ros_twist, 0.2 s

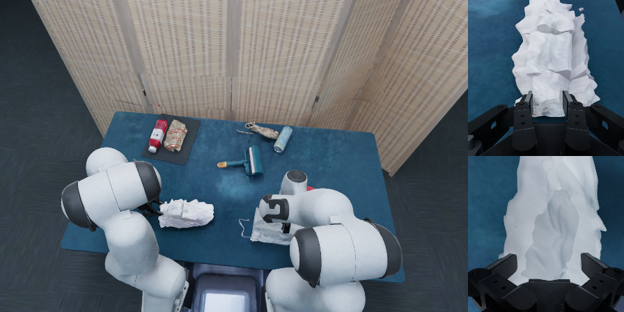R 293 -214 73, -17 -2 -99, -98 -7 17, 85. L 296 334 64, -1 -64 -76, -100 -5 5, 36. Camera -120 -18 1253, 52 4 -85, 10 -99 2

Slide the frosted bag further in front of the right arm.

right_twist: {linear: {x: -0.002, y: -0.002, z: 0.000}, angular: {x: 0.00, y: 0.00, z: 0.00}}
right_gripper: {position: 0.085}
left_twist: {linear: {x: 0.000, y: 0.000, z: 0.000}, angular: {x: 0.00, y: 0.00, z: 0.00}}
left_gripper: {position: 0.000}
